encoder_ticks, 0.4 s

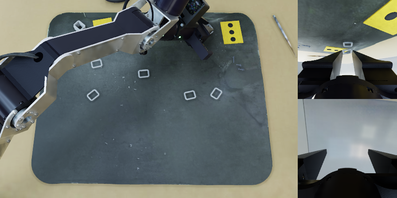R joints 22 2 0 3 32 -8, 233 -359 174, 98 -19 2, 19 97 -12, 88. L joints -46 141 106 -6 11 9, 416 -137 28, 37 -67 -64, 87 49 0, 19. Camera -7 -5 706, 35 0 -94, -1 -100 -1
2295,2067,2052,2079,2416,1958,88,1528,3653,3255,1981,2175,2155,19

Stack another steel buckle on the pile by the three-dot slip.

2295,2067,2052,2079,2416,1958,88,1528,3678,3275,1981,2175,2156,31
